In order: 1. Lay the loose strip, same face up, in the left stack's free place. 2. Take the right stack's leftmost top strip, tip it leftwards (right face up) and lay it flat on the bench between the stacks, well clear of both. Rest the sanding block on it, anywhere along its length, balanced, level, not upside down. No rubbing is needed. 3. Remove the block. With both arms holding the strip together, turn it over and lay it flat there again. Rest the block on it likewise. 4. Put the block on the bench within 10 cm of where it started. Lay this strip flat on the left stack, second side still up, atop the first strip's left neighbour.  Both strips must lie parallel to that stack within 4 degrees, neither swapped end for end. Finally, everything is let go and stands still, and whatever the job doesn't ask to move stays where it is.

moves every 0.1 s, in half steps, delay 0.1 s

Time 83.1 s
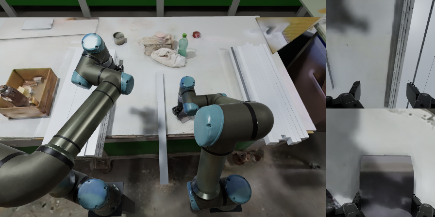C559 R534765399500600500415500447066 L438691415498594534400499497070

hold
hold
hold
R498478499
R496458500
R470420504
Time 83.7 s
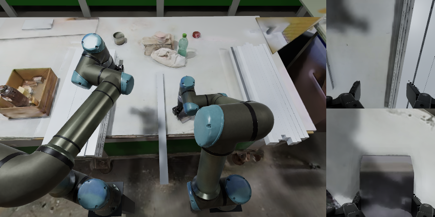C559 R534764399500600499415500447066 L438691415498594534400499497070

R447402507
R403420512
R377456516
R364500517
R372518514
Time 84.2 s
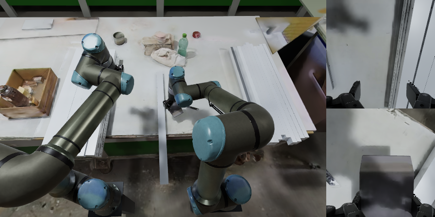C559 R517749401500600500415500447066 L438691415498594534400499497070

R414544508
R445556506
R481552503
R492536499
R501516498
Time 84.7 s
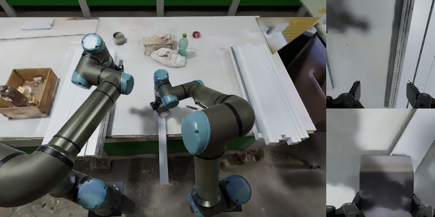C559 R501758403500600500415500447066 L438691415498594534400499497070

R501510498
R501504498500500500522
R501502498500500500522
R501502498500500500522
R500500500500500500516
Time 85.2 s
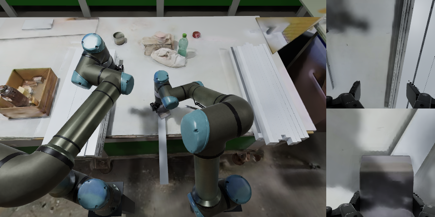C559 R501760403500600500415500447078 L438691415498594534400499497070

hold
hold
hold
R500484500
R500468500
R500446500
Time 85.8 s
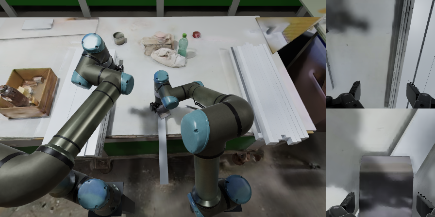C559 R501759403500600499415500447088 L438691415498594534400499497070

R500438500
R499444502
R499456502
R499476502
R500488500
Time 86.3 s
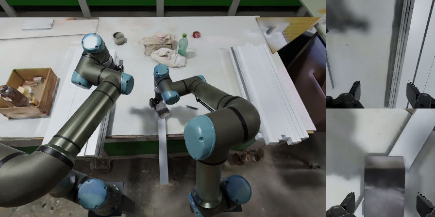C559 R501748403500600499415500447088 L438691415498594534400499497070

hold
hold
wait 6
R500516500
R500534500
R500552500
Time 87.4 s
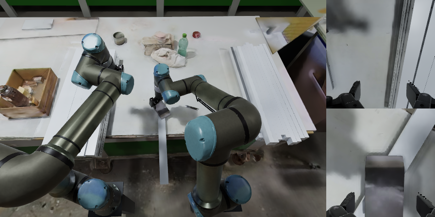C559 R501748403500600500415500447088 L438691415498594534400499497070

R500560500
R500552500
R501544498
R501526498
R501518498
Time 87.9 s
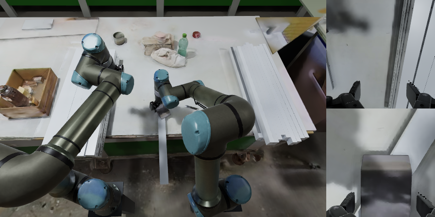C559 R501758403500600500415500447088 L438691415498594534400499497070

R500508500500500500460
R500506500500500500460
R501504498498500499460
R501502498498500499460
R501502498498500499460
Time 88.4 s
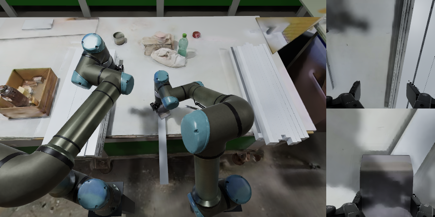C559 R501759403500600500415500447066 L438691415498594534400499497070

R500504500500500500460
R500504500500500500460
hold
hold
hold
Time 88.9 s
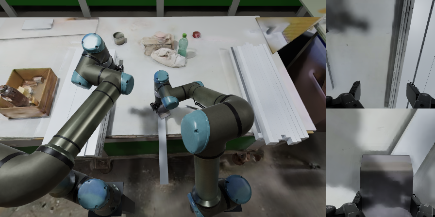C559 R501759403500600500415500447066 L438691415498594534400499497070

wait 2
R504482502
R506462501
R542442514
R576434527
R609460539
R617488538
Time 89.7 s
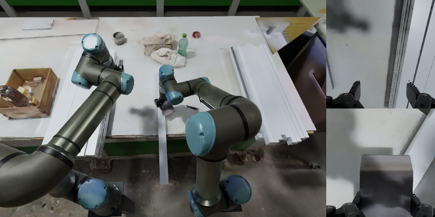C559 R510751406500600500415500447066 L438691415498594534400499497070

R596532531
R571552522
R535570511
R523570508
R507552503
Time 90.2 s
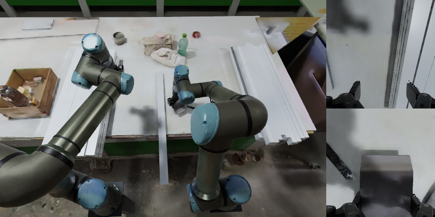C559 R527759411500600500415500447066 L438691415498594534400499497070

R504534502
R500514500
R500508500
R500502500500500500522
R500500500500500500522
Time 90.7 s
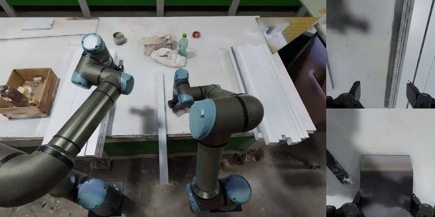C559 R527765412500600500415500447066 L438691415498594534400499497070

R500500500500500500522
R500500500500500500516
hold
hold
hold
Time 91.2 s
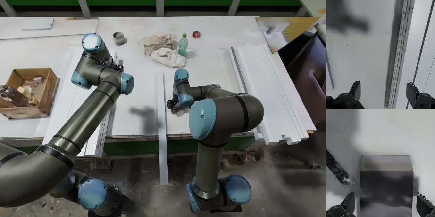C559 R527765412500600500415500447088 L438691415498594534400499497070

R500482500 L514512493498500499500
R500464500 L528522486494500499500
R514428497 L564548469487500499500
R528406497 L588566458483500499500
R568396490 L609584445481500498500
R593402486 L610584443480500500500
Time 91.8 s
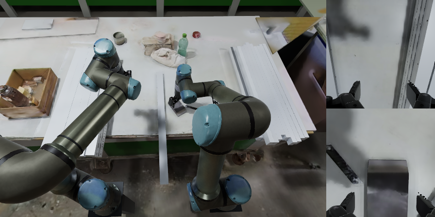C559 R531753410500600499415500447088 L449700409499596527400500497070

R616408479 L613586442478500499500
R614410478 L612586444478500499500
R615412476 L612588444478500499500
R614410478 L612588444480500500500
R615412476 L608592449481500498500
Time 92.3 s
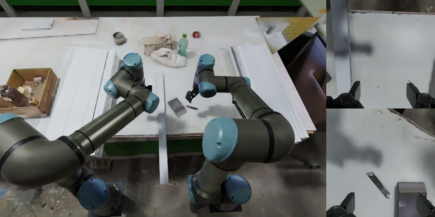C559 R555733406500600500415500447088 L474719397499599511400500497070

R613412477 L603596454483500499500
R598422482 L591604466487500499500
R583432486 L585610476491502500500
R556454492 L564604489
R537468495 L550594496
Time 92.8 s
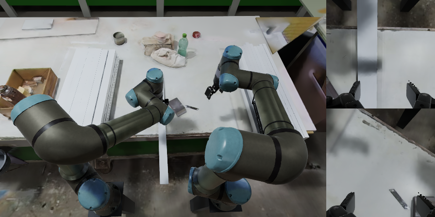C559 R577717401500600499415500447088 L496741388500600501400500497070

R516486498 L529564499
R506490501 L520546500
R501494503 L509518500
R499494502 L505510498
R499496502
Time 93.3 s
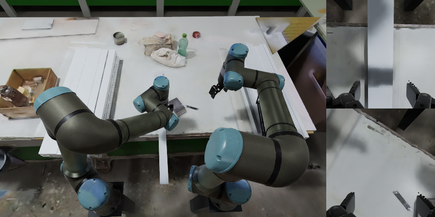C559 R581714401500600500415500447088 L501753388500600500400500497070

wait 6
L504524500
L509548500500498500500
L507562499
L503558499
L500536500
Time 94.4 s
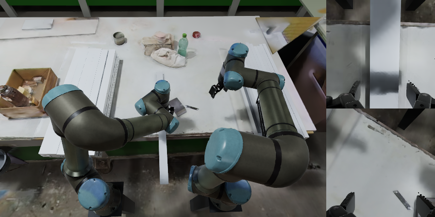C559 R581714401500600500415500447088 L503761388500600500400500496070

L500518500
L500502500500500500460
L500502500500500500460
L500500500500500500460
L500500500500500500460
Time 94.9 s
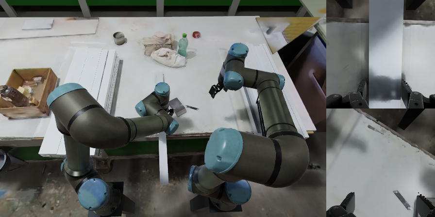C559 R581714401500600500415500447088 L503764388500600500400500496050

L498496499500500500460
L499496502500500500460
L499496502500500500460
hold
L501496503
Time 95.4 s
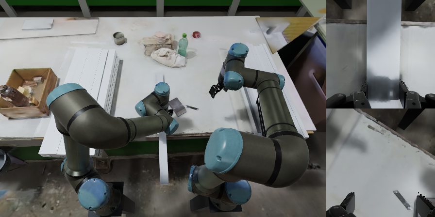C559 R581714401500600500415500447088 L502764388499600500400499496046

L503496503
L503496503
L501496503
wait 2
L501478503
L499460502
L482416512
L463388519
L445364531
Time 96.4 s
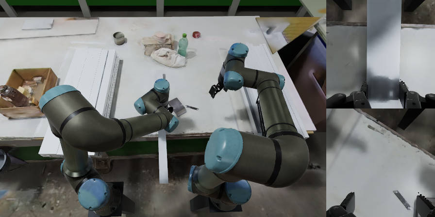C559 R581714401500600500415500447088 L500755389499600500400499496046

L441364531
L426380533
L416394533
L395424535
L384440536
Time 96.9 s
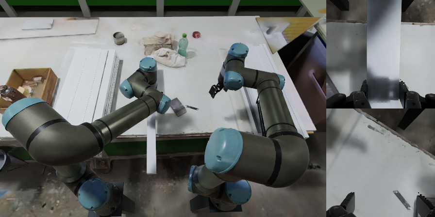C559 R581714401500600500415500447088 L484728395499600500400499496046

L366466537501502498490
L359478539
L352488538
L354490539500502500490
L353488541
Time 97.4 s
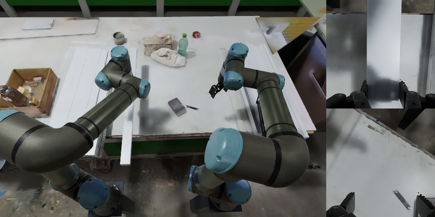C559 R581714401500600500415500447088 L454721404500600500400500497046

L353490541500504500490
L352490538
L352492538
L363506534500502500490
L375518531
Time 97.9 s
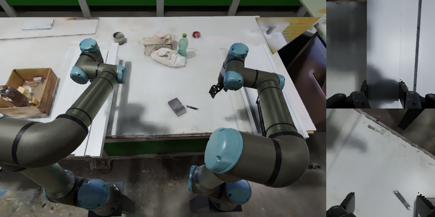C559 R581714401500600500415500447088 L421719412500600500400500499046

L400538519
L415548515
L445544506
L462534503
L487516501
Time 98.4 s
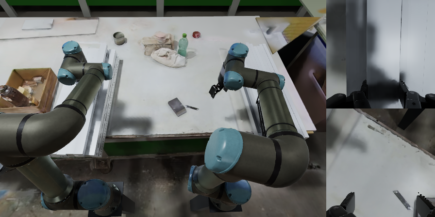C559 R581714401500600500415500447088 L401726416500600500400500500046

L493510501
hold
hold
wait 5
L500510500497502501490
L500522500
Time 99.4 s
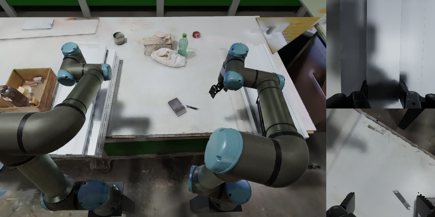C559 R581714401500600500415500447088 L399728416500600500400500500046

L500526500
L501522503
L500512500
L500506500
L501500498500500500528
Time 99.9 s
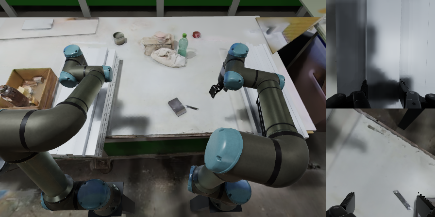C559 R581714401500600500415500447088 L399732416500600499400500501046

L501500498500500500528
L501500498500500500528
L500500500500500500522
L500498500500500500510
hold
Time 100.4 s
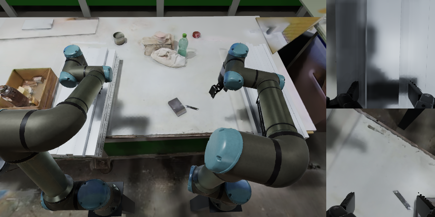C559 R581714401500600500415500447088 L399733416500600499400500501074

hold
L500482500
L500466500
L501434494500500500514
L501416487500500500514
L502394470502500501513
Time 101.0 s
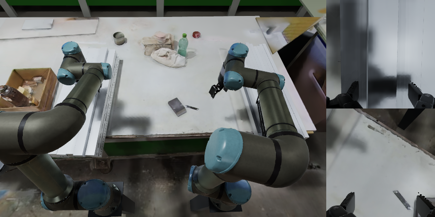C559 R581714401500600500415500447088 L399726416500600499400500501080

L502386460
L501394457
L500408465
L500440476
L500458485
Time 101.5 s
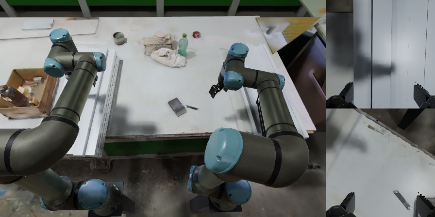C559 R581714401500600500415500447088 L400704408500600499400500501087

L501482494
L501490498
hold
hold
hold
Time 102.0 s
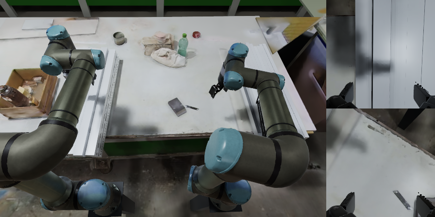C559 R581714401500600500415500447088 L400700406500600500400500501087

hold
hold
hold
hold
hold
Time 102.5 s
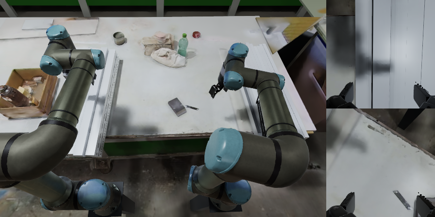C559 R581714401500600500415500447088 L400700406500600500400500501087

hold
hold
hold
hold
hold
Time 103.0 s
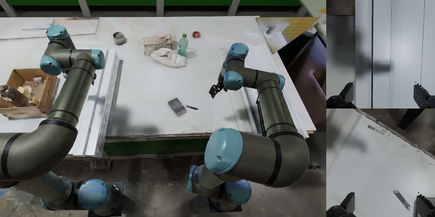C559 R581714401500600500415500447088 L400700406500600500400500501087

done
